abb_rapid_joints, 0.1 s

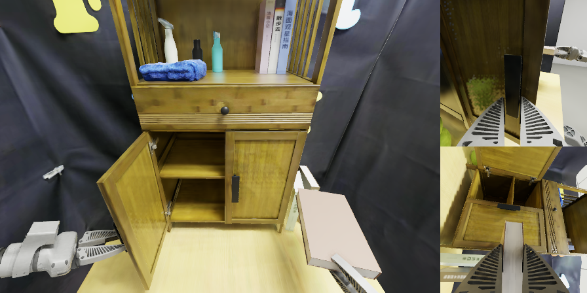R joints -114 -42 8 -102 -73 7 -63, 305 -277 317, 88 44 16, -21 6 98, 40. L joints 94 70 -15 -80 -57 -27 -70, 376 323 306, 40 -85 -34, -90 -43 0, 32. Base. Camera 53 23 821, 87 0 -50, 0 -100 -1
T_ROB_R: MoveAbsJ [-114.2,-41.5,7.9,-102.0,-72.7,7.3,-62.6], vmax, fine, tool0;
T_ROB_R: g_MoveTo 40.3;
T_ROB_L: MoveAbsJ [94.2,70.3,-15.5,-80.3,-57.2,-26.9,-70.4], vmax, fine, tool0;
T_ROB_L: g_MoveTo 31.9;
Set_base [0.0,0.0,0.0];

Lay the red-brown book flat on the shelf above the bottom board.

T_ROB_R: MoveAbsJ [-115.6,-43.7,8.5,-104.6,-74.1,8.4,-62.5], vmax, fine, tool0;
T_ROB_R: g_MoveTo 0.0;
T_ROB_L: MoveAbsJ [94.2,70.4,-15.8,-79.6,-57.7,-26.9,-71.3], vmax, fine, tool0;
T_ROB_L: g_MoveTo 74.5;
